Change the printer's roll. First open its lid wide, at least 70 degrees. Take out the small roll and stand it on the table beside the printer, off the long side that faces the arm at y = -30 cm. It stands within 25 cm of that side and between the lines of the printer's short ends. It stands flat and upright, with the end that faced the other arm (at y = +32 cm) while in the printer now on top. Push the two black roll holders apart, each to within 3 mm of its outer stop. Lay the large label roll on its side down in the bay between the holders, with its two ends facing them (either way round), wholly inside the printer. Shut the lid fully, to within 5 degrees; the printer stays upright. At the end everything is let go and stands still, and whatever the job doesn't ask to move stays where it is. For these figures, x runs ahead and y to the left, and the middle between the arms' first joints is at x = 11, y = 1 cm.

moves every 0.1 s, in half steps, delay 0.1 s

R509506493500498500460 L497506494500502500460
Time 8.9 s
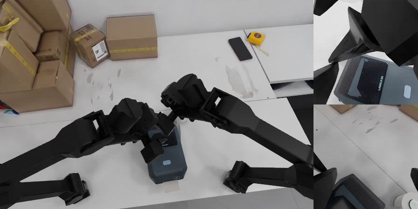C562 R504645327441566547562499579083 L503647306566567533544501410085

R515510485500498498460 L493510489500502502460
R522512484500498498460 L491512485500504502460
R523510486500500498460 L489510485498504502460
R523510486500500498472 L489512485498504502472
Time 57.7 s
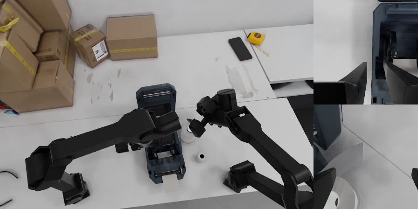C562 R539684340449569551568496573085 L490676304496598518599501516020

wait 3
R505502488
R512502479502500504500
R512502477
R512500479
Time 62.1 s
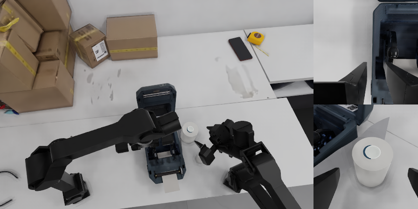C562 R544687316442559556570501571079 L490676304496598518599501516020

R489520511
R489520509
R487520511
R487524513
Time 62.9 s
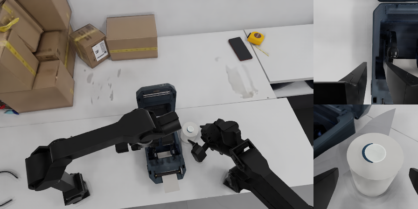C562 R539695321443560556570501571079 L490676304496598518599501516020

R487524513
R491518509
R491518509
R487518511
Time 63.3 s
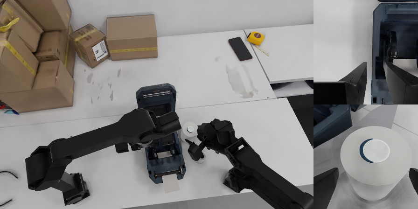C562 R537700322443561555570501571079 L490676304496598518599501516020

R487524513
R489518509
R493510507
R495510506
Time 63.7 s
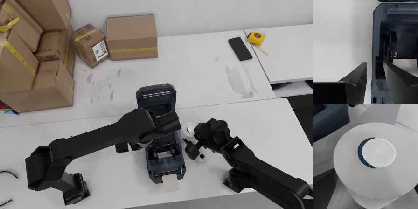C562 R535703324443561555570501571079 L490676304496598518599501516020

R498508502500502500470
R500502500500502500470
R500500500498500500482
R500500502500500500486
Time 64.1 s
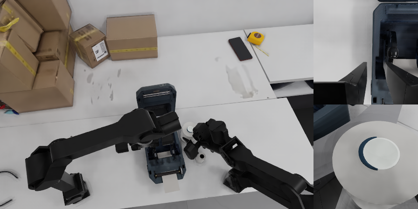C562 R535704324443561555571501571065 L490676304496598518599501516020

R500500502500500500486
R500502498500500500486
R508490501500504502490
R516482503498508502490
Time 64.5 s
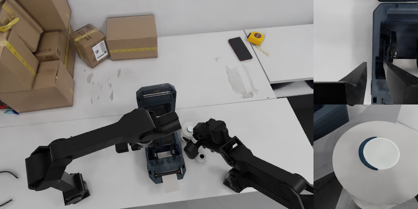C562 R535704324444561555571501571065 L490676304496598518599501516020

R520476506498510504490
R518472506500510504490
R510480505500508504490
R509482507500508504490
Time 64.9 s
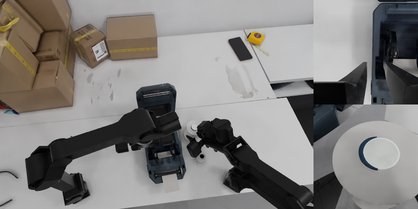C562 R539701325447562558576504565065 L490676304496598518599501516020

R513476511499512506490
R517472514499514506490
R517474512497514506490
R515476511498512504490
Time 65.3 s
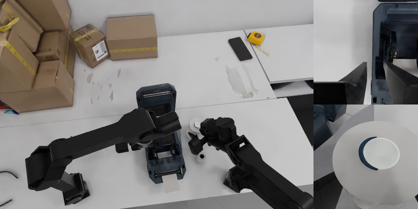C562 R541697327450561561580507559065 L490676304496598518599501516020

R515476513500514504490
R515476515499516506490
R517474518497516508490
R517474518497516508490
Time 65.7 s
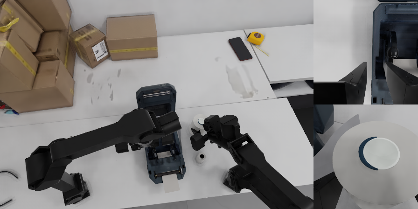C562 R545693329455561565586510551065 L490676304496598518599501516020

R509482513500510504490
R505486509500508504490 L512504505
R509484511500510504490 L521506508
R513480515500512504490 L527508508
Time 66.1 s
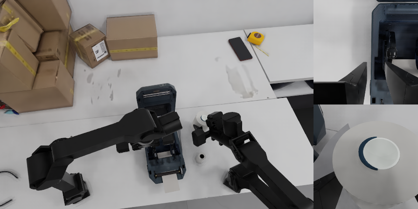C562 R547690331458561567589513544065 L491676304495598518599502516020

R513478515499514506490 L527506508
R513480513497514506490 L529506511
R509484509500508504490 L519504508
R509484511500508504490 L520506506
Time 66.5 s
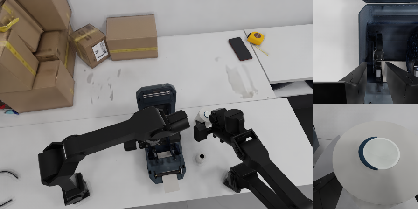C562 R550687334462561570592517535065 L496678306495598518599502516020

R509484513500510504490 L521508508
R511480515499512506490 L525510510
R511482513497512506490 L527510510
R513480513498514504490 L525510510
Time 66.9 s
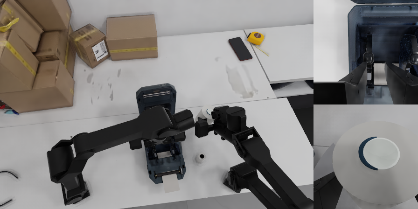C562 R552685336466561572594520527065 L501680308495598518599502516020

R509484511500510502490 L521508508
R511484511500510504490 L515512507500502502500
R511482513499512506490 L509518507
R511480513500512504490 L507518507
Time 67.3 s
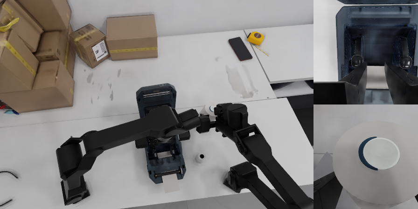C562 R554682338470562573595521521065 L504682309495598518599502516020

R509482511500510504490 L507516507
R509484511500510504490 L508516505
R509486511500510504490 L506514505
R507488509500506504490 L506510505
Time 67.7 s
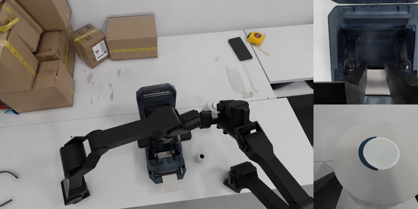C562 R556680340475562574596524513065 L506686310495598518599503516020

R505488507500506502490 L502510504
R505488509500506502490 L500512502
R503488508500504502490 L500512502
R505490509500506504490 L500510502
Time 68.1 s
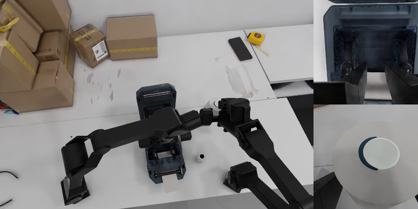C562 R558678341477562575596525509064 L506687311494598518599503516020

R503488506502506502490 L500508502
R505490507502506502490 L500508502
R505490507500506502490 L498510502
R505488507 L500510502
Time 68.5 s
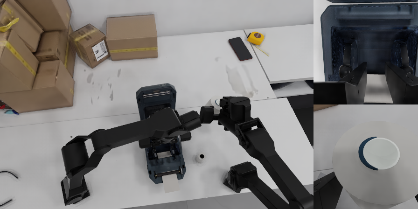C562 R559677342479562575596526505064 L506689311495598518599503516020

R505488507500504502490 L500510502
R505490507500506504490 L500510500
R503488506502506504490 L500510502
R503490506 L500510502
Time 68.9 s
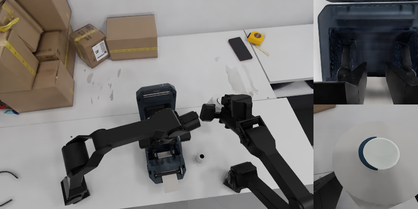C562 R560676343481563575596528502064 L506691312495598518599503516020

R503492506500504502490 L500508502
R502494504 L498506500
R502494504 L498502500
R500496502
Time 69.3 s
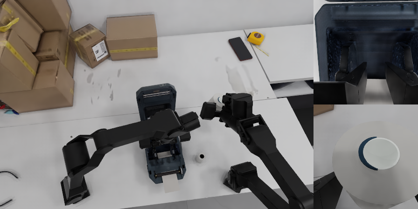C562 R560675343482563575596529499064 L506692312494598518599503516020

R500496502
R500496502
R498496502
hold
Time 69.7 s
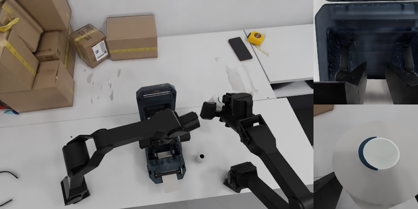C562 R560675343482563575596529499064 L506692312494598518599503516020

hold
hold
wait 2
R502500500497514516490 L502512502
R500500500491526533490 L499524506
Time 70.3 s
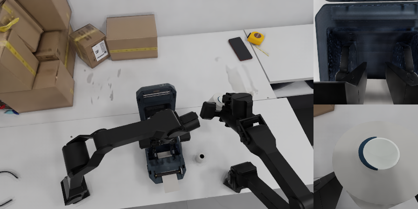C562 R560675344482563576595530498064 L506692312495598518599503516020

R500500500488532543490 L497532506
R500500500488532543490 L497532506
R500500500494520526490 L498520502
R498500500488532543490 L500508500500500500540
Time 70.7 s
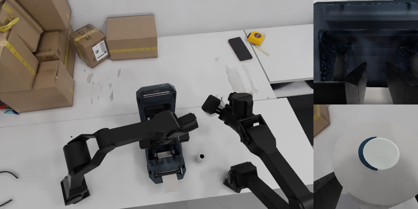C562 R561675344482563576582552476064 L506697313495598518599502516020

R498502500480552568490 L500502500500500500540
R500500500476566588490 L500500500500500500540
R500498500476566588490 L500500500500500500522
R500502498476564586490 L500500500500500500509
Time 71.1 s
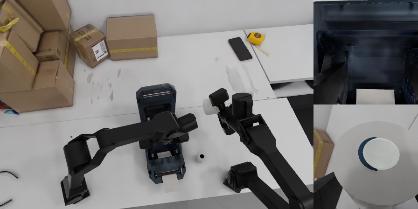C562 R562676343482564575528576441064 L506698313494598518599503516072

R500502498476564586490 L500500500500500500505
R495502493483538553490 L500496500500500500477
R487500487488508519490 L500492498500500500477
R485498485494492501490 L500482496500500500486
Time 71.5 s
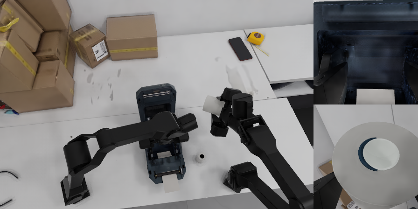C562 R561677342480565573479570432064 L506698313495598518599502516053

R487496487496494502490 L501474494500500500508
R487500485494496501490 L501470494
R489498487494496501490 L501472494
R491500489494496501490 L499474494
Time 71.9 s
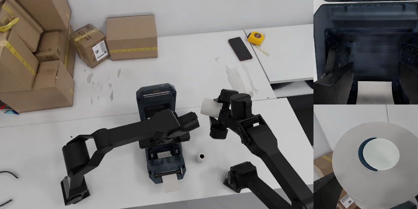C562 R559676339476568570482567428064 L506693312495598518599502516049

R491498489496496502490 L495474493
R489498489496496502490 L491472493
R489498489496496502490 L491472493
R491500489496496502490 L493470493
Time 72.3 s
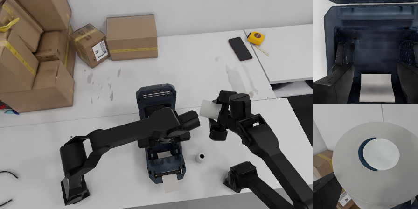C562 R557676337474570567483565426064 L505687311495598518599502515049

R491500489496496502490 L493472493
R493500491 L494480495
R493500493496496502490 L488484495
R493498491496496502490 L478486494
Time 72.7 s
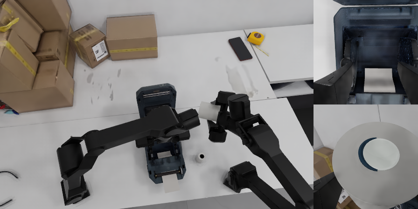C562 R555676335472571565484563424064 L504682310495598518599502516049

R493500491496496502490 L475484492
R491500491496496502490 L475484492
R491498489 L474486494
R491498489496496502490 L472486494
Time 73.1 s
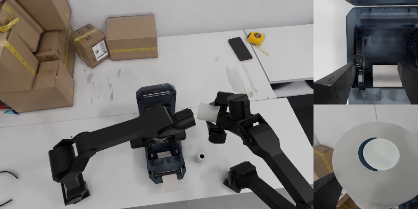C562 R554675334470572562486561422064 L500679308495598518599502516049

R489498489496496504490 L474484494
R493500491496498502490 L475484492
R495500493 L484492495
R493500491496496502490 L482494494502504500500
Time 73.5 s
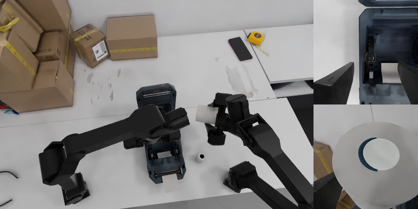C562 R552675332467573560486559420064 L495676307495598518599502516049

R489500487494494501490 L476492496504508498500
R483498484494494501490 L472488494506512499500
R483498484494494503490 L472488494508512499500
R485500485492494503490 L472488494508510499500
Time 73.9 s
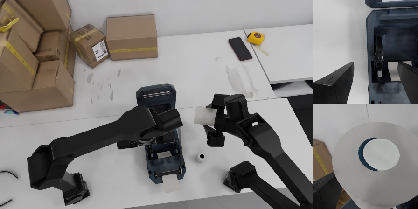C562 R550675329464575556488556418064 L491674306498598521599500510049

R493500489494496501490 L482494496504506498500
R487498487494494501490 L486496497506510497500
R482498480492494503490 L486494499510514497500
R476498476492492503490 L484494497512518497500
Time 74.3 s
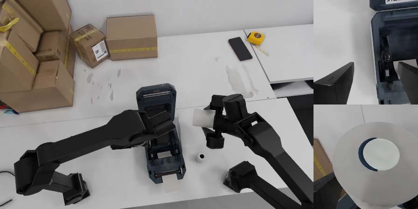C562 R547674326461577551491551415064 L487672305502596527600497502049

R478498478492492503490 L484494497510518497500
R478500480492492503490 L486496499510516497500
R478500482490492503490 L488498499510514497500
R476500482490492503490 L490498499510514497500
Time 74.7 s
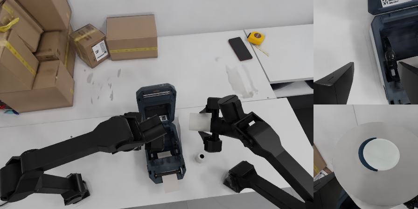C562 R543674322457579544494546411064 L484671305508594533599495490049

R476500480490492503490 L488496499510516497500
R483500484494494503490 L492498499508512497500
R481502488494494503490 L492500499506510497500
R477504488492494503490 L492498499508512497500
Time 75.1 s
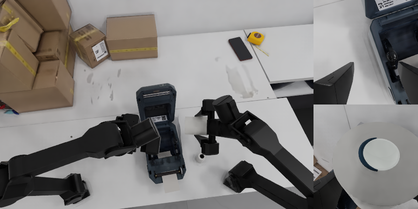C562 R539674320453580538497541409064 L483671304514592537598493481049

R473504486490492503490 L490498497510514497500
R471502483492492503490 L492500497508514499500
R473502486492494503490 L492500497508514499500
R473504486492492503490 L492498499508514497500
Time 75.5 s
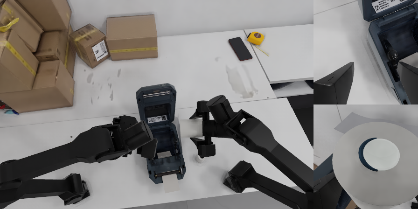C562 R534675317450581531500536407064 L481670304519589541596492472049

R473504488492494503490 L492498499508512497500
R471504487492492503490 L492498499508512497500
R471504487492492501490 L494500499508512499500
R473504490492494503490 L492500499508512499500
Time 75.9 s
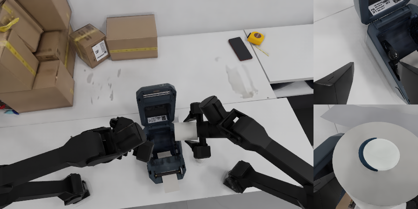C562 R529676315447581525504531405064 L480670304525586544593492463049

R477504490494494503490 L494500499506510499500
R477506492494496501490 L494500499506510499500
R475506492494494501490 L494500499506510499500
R471506491494494503490 L494500497506510497500
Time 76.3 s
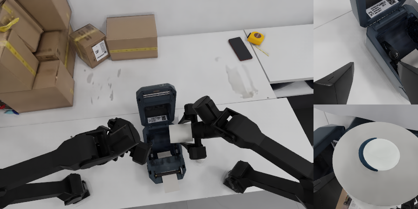C562 R523677313445582518507526404064 L479669304530584546589492455049

R471506491494494503490 L494500499506510497500
R471506489492492501490 L494500499508512499500
R471506491492494503490 L494498499508512499500
R482504494496496502490 L496500498504506498500
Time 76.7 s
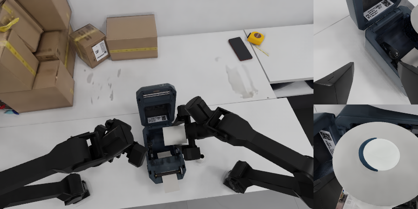C562 R517678311443581512511522403064 L478669303536581547585493448049

R482504494496496502490 L494500497504506498500
R480504494494494501490 L494500499504508498500
R478506494494494501490 L494500499506508499500
R478504494496496502490 L496500500504508498500
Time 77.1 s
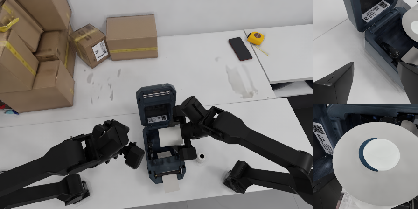C562 R514679311442581508513519403064 L477669303539579548583493444049

R480502494496496502490 L496500498504508498500
R483504492494496501490 L496500500504506498500
R484504495 L496502498504506500500
R486504497496498502490
